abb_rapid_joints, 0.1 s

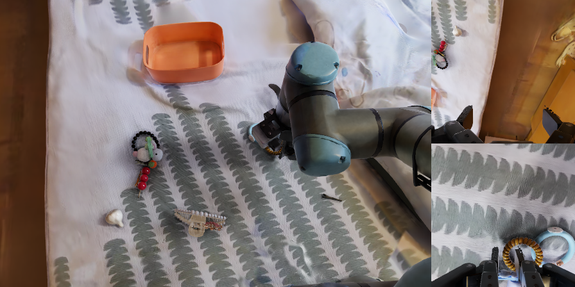R joints 69 -90 138 -138 -91 60, 380 -264 38, -1 0 -100, 99 17 -1, 23. L joints 72 -126 111 -103 -82 -14, 375 321 430, 48 1 -88, 1 100 2, 88. Camera 144 3 760, 39 -17 -91, -39 -92 0
T_ROB_R: MoveAbsJ [69.4,-90.1,138.2,-138.1,-90.9,60.3], vmax, fine, tool0;
T_ROB_R: g_MoveTo 22.8;
T_ROB_L: MoveAbsJ [72.5,-126.0,111.1,-102.8,-81.7,-14.0], vmax, fine, tool0;
T_ROB_L: g_MoveTo 87.6;

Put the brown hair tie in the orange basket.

T_ROB_R: MoveAbsJ [69.3,-89.7,138.4,-138.7,-90.8,60.2], vmax, fine, tool0;
T_ROB_R: g_MoveTo 23.1;
